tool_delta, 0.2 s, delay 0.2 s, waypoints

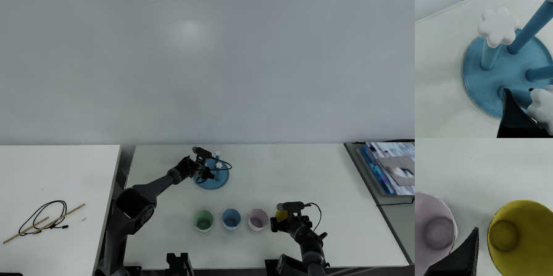R 322 867 293, 3 83 55, 100 -6 3, 95. L -11 855 512, 24 87 44, 87 1 -49, 24. Camera 940, 0 77 64, 100 -1 0

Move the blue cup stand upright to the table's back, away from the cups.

R514501469500499500501 L502498500500500500490
